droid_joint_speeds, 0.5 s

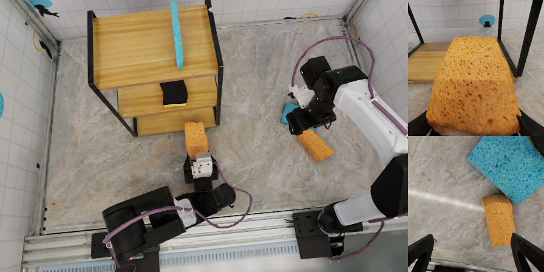R joints 10 96 75 -72 -1 -7, 281 -259 116, -6 -1 -100, 28 -96 -1, 77. L joints -73 110 28 43 -71 -35, 247 66 65, 98 6 -20, 5 -100 -4, 54. Camera 28 58 873, 32 -2 -95, -9 -100 -1

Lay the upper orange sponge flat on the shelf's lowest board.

[-0.19, -0.11, -0.25, 0.14, 0.00, -0.38, 0.20, 0.41, -0.02, 0.10, 0.02, 0.40, 0.22, 0.55]
